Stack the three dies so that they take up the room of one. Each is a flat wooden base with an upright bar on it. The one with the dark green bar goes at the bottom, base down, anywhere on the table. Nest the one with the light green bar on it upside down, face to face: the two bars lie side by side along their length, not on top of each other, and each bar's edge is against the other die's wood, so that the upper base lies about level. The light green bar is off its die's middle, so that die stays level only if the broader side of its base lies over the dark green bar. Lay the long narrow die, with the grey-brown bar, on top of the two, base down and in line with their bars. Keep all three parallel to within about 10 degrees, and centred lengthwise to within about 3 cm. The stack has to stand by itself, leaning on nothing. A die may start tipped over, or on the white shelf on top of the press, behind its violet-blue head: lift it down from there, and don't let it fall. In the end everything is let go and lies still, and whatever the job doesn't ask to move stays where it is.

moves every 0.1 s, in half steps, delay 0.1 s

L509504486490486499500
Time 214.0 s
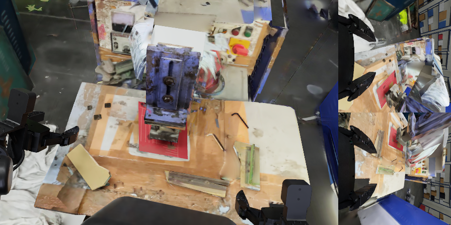C553 R569691332502561579600498499106e574676211 L433690383533559574591499459105e411679265

L519510475480474496500
L532506473488476492495
L518500483484484497495
L512504477475478498495e423460548
L504500470466468499495e435462561
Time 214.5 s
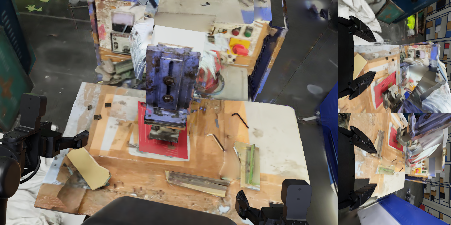C553 R569691332502561579600498499106e574676211 L439694379524565572596493474101e415680268

L511496453461458496500e450468555
L513492441456450494495e447466544
L511494428450442492500e448468535
L509506417442436489495e406440530
L508522406434434490500e366404535
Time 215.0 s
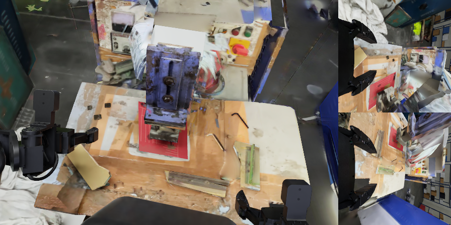C553 R569691332502561579600498499106e574676211 L445691377514570570599487494096e405673274

L507544397429438493495e349370549
L506558399432444496500e362350566
L505554409441450499495e394346578
L505546422451452502500e429356586
L503534440461458504495e463382580
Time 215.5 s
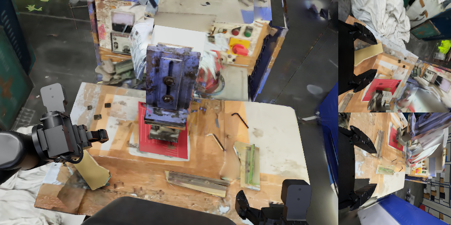C553 R569691332502561579600498499106e574676211 L451696362500592540592485536090e385652285

L504520457472468501500e487414565
L506508475483478501500
L505502491493490502500
L507502492496492501500
L508502490492490499500
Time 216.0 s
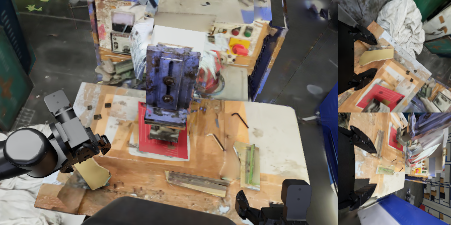C553 R569691332502561579600498499106e574676211 L452700356493597524583492555086e382637297

L508502488490490499500
L507500492492488499500
L508502490492488499500
L507502492494492498500
L503500497
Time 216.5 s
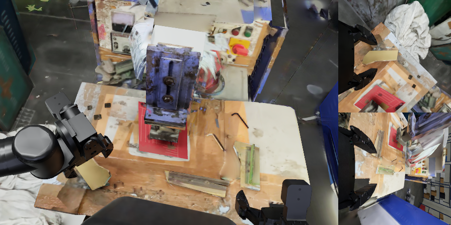C553 R569691332502561579600498499106e574676211 L454700353493598516578495562086e384634302

hold
hold
hold
L502524501501498503500
L501544503
L501548496497498501500
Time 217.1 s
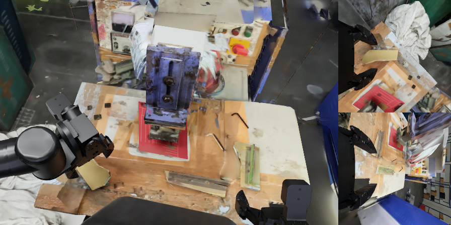C553 R569691332502561579600498499106e574676211 L455704353492598517577495563086e385634302

L496538499e504496508
L497530501e503490509
L494524504501498503500
L494518504
L499516502
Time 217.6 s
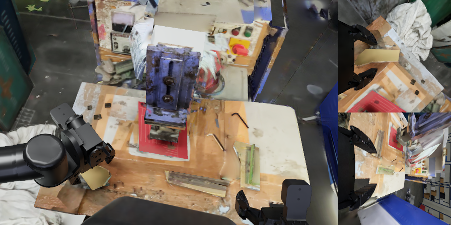C553 R569691332502561579600498499106e574676211 L455711353492598517576496564086e386635304

L497516501
L497518501e501486509
L497518501e501484511
L494512504
L497506503500500500460
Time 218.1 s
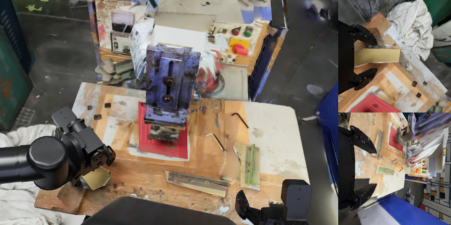C553 R569691332502561579600498499106e574676211 L454715354492598517576496564086e386634305

L499502502500500500460
L497502501500500500460
L497498501500500500460
L498500499500500500460
L499498502500500500460
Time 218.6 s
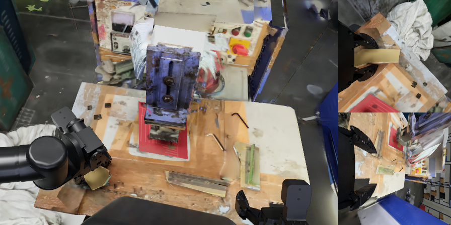C553 R569691332502561579600498499106e573677212 L454715354492598516576496565061e386633305

L500498500500500500460
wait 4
R472488503499492510492 L501470503
R443478506497484520492 L502442501503500499490
R452470511500488519493 L503442505
R454470510500488519489e504514552 L511456497510504489490
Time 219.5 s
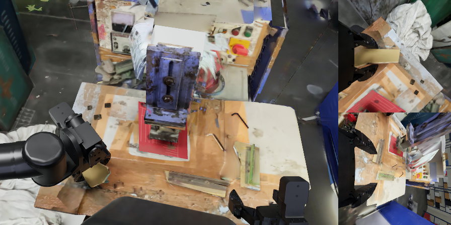C553 R561689333490562578599508507098e572679218 L454707353492598517576495564061e384631303

R442468510499484523492e536500544 L522460492517508480490
R463478511499488516494 L518470489514508484490e471472473
R460480512499488516490 L519480487514508484490e473476472
R441474508497484522492 L521482488517510480490
R451478509497486520493e544488519 L515488486514508484490
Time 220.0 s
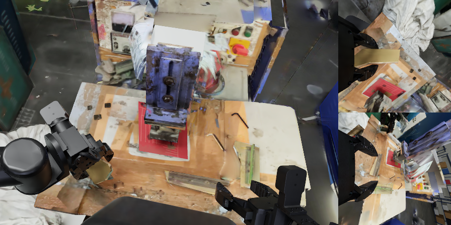C553 R545682334467559574594527520086e576680228 L460699352511594532578472556061e378626297

R453480509498486518489e559480507 L518490485514508484490
R440482503496484520492 L525488483517510480490
R446482503496486518494 L518492483513508485490
R447480506496486518490e539482517 L517492480511510485490
R437476506497482522492e547480518 L523486482515512480490
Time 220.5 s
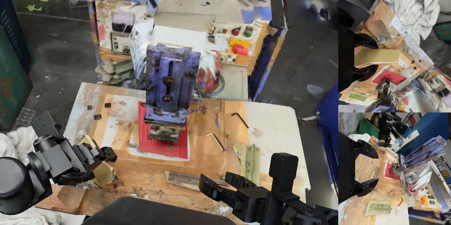C553 R532676336449553567585543530075e583678233 L465695350527586543576453546061e373622288

R447484501496484518494 L516490482514508484490
R446482503496484518490 L519492481514508484490
R437474506497482522491 L523490482515510480490
R445476507497486520493e511494525 L516494484511508485490
R446476505497486520490e511494525 L517494480511508485490
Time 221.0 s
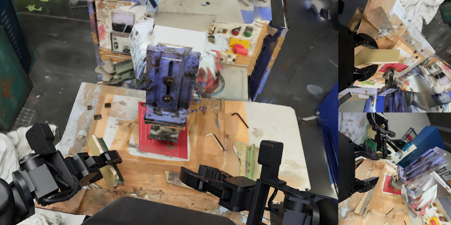C553 R517670337431544557570559540061e587677240 L470692347544573552570436532061e369619280

R440478503497482522492 L525486481517510480490
R446480505498486518494 L516494482514508484490
R445478507498486518490 L516494482512508483490
R437474506497482522492e485504539 L520490484515510482490
R447478506496486518494e489500532 L516494484511508485490
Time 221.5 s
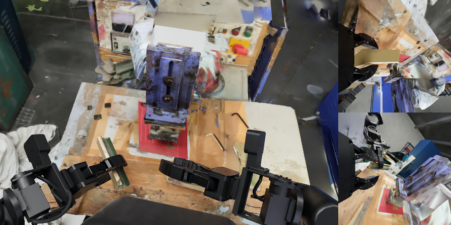C553 R503664337416531545551571548048e585677246 L476687344560555558559421515061e368618276

R475492504497494508500 L518494483515508482490
R492496499 L525486481520510477490
L526488479521512475490
L528488480522512473490
L525488481522510473490
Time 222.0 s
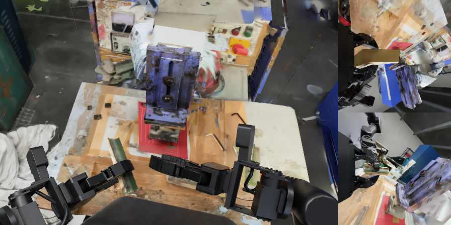C553 R500663338414528542548573548047e584677249 L483681340575530559541409494061e368620276

L526488479521512475490
L525490481518512477490
L520492485517508480490
L516494489513506485490
L509498492507504492490
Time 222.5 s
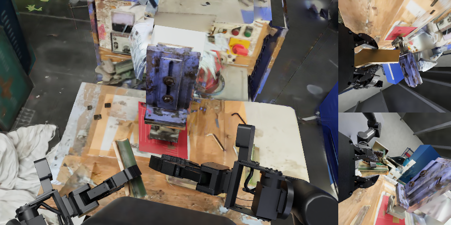C553 R500663338414528542548573548047e585677249 L489677336583504555521405475061e370627279

Re509496497 L508498494507504492490
Re509496497 L508496494507504492490
L509496492507504492490
L508494494507504492490
L509496492507504492490
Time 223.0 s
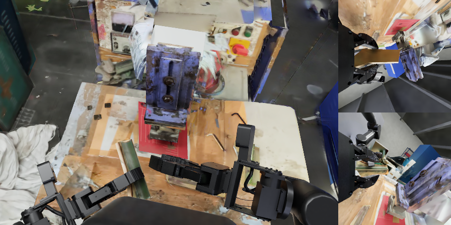C553 R500663338414528542548574548047e585677249 L491676335585495552513406469061e372631281

L508496494507504492490
L506500496504502495490
hold
hold
hold
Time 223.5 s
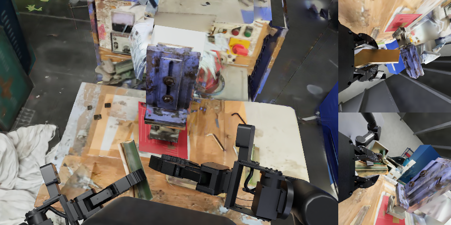C553 R500663338414528542548573548047e585676252 L493675334586490551509406466061e373633283

hold
R477506511497492497500
R459512520494486492500
R459510520494486492500
R468508515496492494500
R471508511
R474506508498496499500
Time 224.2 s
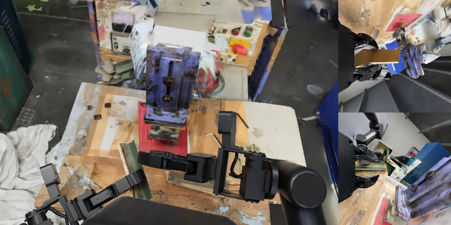C553 R491665342413534534548573549047e584674261 L493675334586490550509406466061e373633283

R483506507
R487506506
R486506504e503496505
R486506504e504496506
R491508503
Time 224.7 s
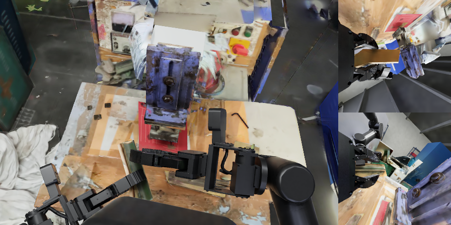C553 R488667343412534533547573549047e582674264 L493675334586490550509406466061e373633283

R489506503
R490504505
R493502502500500500460
R497502501500500500460
R499500502500500500462
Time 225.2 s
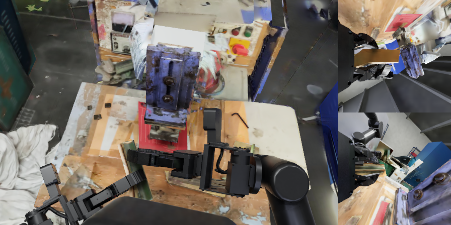C553 R486668344412535533548573550018e582674265 L493675334586490550509406466061e373633283

R500500500500500500482
R498500499499500502483
R498500499499500502483
R500500500498500499483
hold
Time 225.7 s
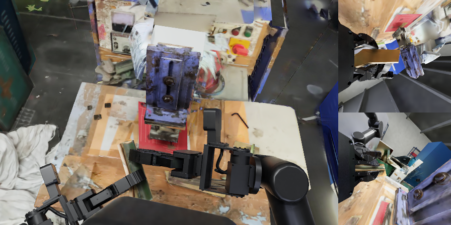C553 R486668344412535533548573549017e582674265 L493675334586490551509407466061e373633283

hold
hold
hold
L500500500500500500522
L500500500500500500522
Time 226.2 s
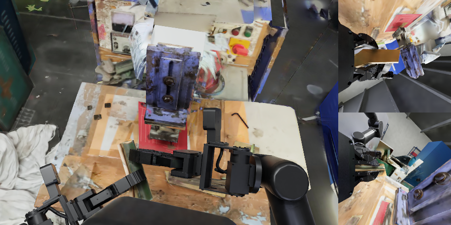C553 R486668344412535533548573549017e582674265 L493675334586490551509407466061e373633283

L500500500500500500520
L500500500500500500510
hold
hold
hold
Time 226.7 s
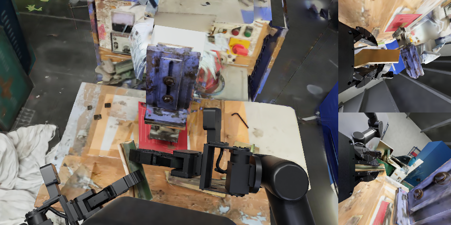C553 R486668344412535533548573549017e582674265 L493675334586490551509407466081e372632281

hold
L473502485
L449506470
L444514466
R492514504503496491490 L447504463
R485530508507494479490 L442494459
R483532507506494477490 L447494463
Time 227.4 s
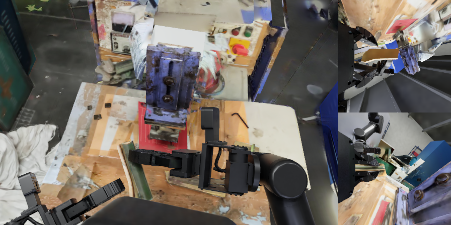C553 R485671345414541532552568551017e582673268 L479674327586489551509407465081e368623274

R481530506506492477490 L452480467
R480534508506492475490e506472544 L455464466
R482532509506494477490e508472540 L458464469
R487534508506494475490 L460464470
R486538510507492473490 L456460468
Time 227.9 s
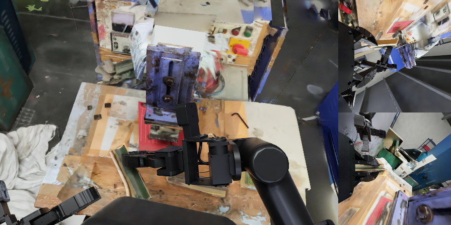C553 R481678347423556530562554558017e580667278 L468666319586489550509407465081e365609265

R483532507506492477490 L459462471
R482538511507492473490 L480482485
R479546512509492467490e488458555 L496496494e503488505
R475548511510490465490e483450562 Le501498511
R479550512508488463490
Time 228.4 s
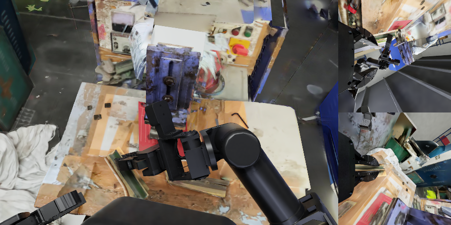C553 R476688349437572529568533565017e575660290 L463661315586490550509407466081e366599259

R477552513509488461490
R476550515510490463490
R477548511510490465490e458446551
R482544511508492469490e465442547
R492532512506494475490
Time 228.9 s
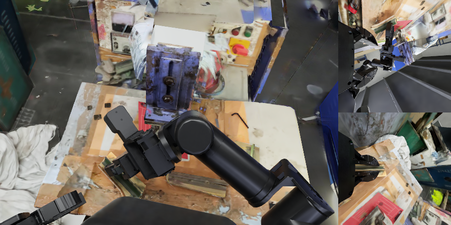C553 R469700352459586530568507573017e565651301 L463661315586490550509407466081e366599260

R497528508503496484490
R501526504503498492490
R503526503e506486506
R500522500e508484509
R505518504502500494490
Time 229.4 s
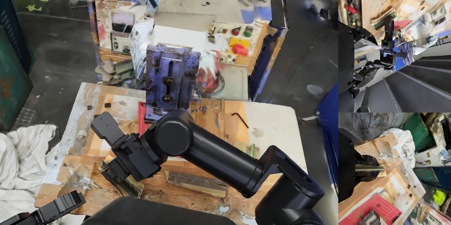C553 R468706352464588530567502574017e562646304 L463661315586490550509407466081e366599260

R503514503
R503512505
R503514503
R503516503
R502512501e508490503
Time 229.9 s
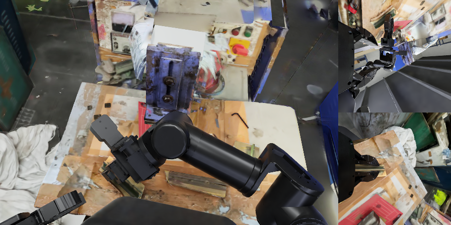C553 R468709353465589531567501575017e562645305 L463661315586490550509407466081e366599260

R504506501e509488505
R507502504
R503502503
hold
hold
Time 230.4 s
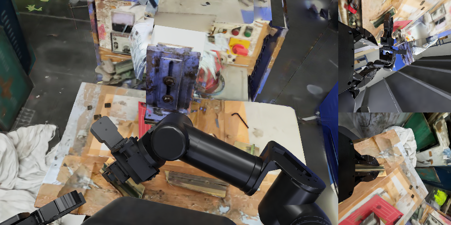C553 R469710353465589531567501574017e562644306 L463661315586490550509407466081e366599260

hold
hold
R502500501500500500523
R502500501500500500523
R502500501500500500521
R502502501500500500509
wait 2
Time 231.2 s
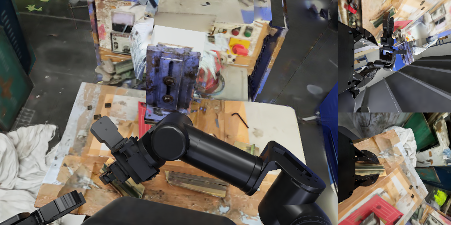C553 R469709353465589531567501574039e563643306 L463661315586490550509407466081e366599260

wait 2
R508466496
R513432492
R536434499504508501500
R558458503504516501500
R561480499500518500500
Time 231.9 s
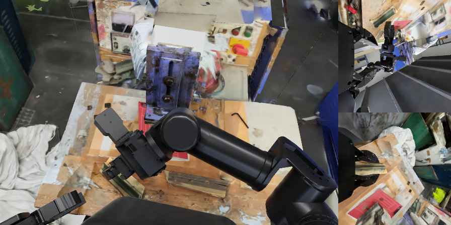C553 R476699352467588534571500570039e568642305 L463661315586490550509407466081e366599260

R559488499500518500500
R568496499500520500500
R574502499499522502500
R545502498499514502500
R545500498500512500500
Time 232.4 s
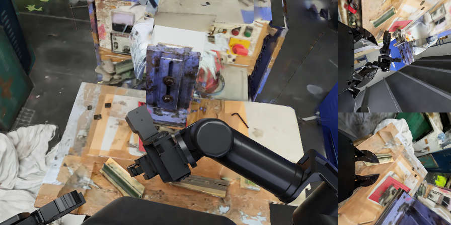C553 R492698353473588539582500558039e581644299 L463661315586490550509407466081e366599260

R558498498500518500500
R575500502500522500500
R545502498499512502500
R546500501500514500500
R559500501500520500500
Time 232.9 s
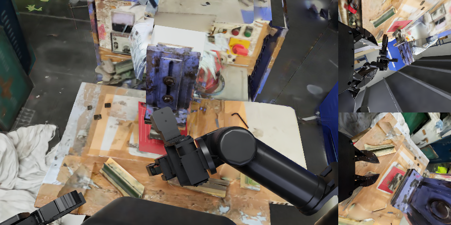C553 R505697353479588543589499545039e591645293 L463661315586490550509407466081e366599260

R574500499500522500500
R545500498500512500500e536488480
R545500498500514500500e534484480
R561500499500518500500
R578502501500522500500
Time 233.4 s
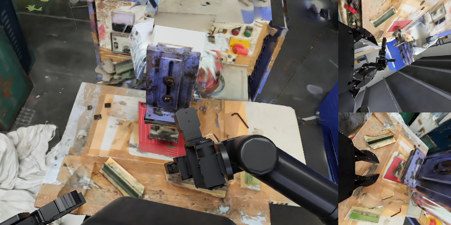C553 R520697354486588546595499530039e599644287 L463661315586490550509407466081e366599260

R547500499500514500500
R545500498500514500500
R558500498499518502500
R578502501500522500500
R547500499500512500500
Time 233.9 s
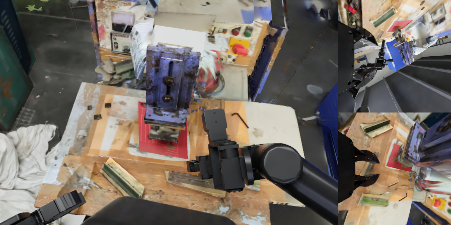C553 R536697354493587548599500515039e607642279 L463661315586490550509407466081e366599260

R544500500500514500500
R559500501500518500500e528478473
R576500500500522500500e533474465
R547500499500514500500
R545500498500514500500
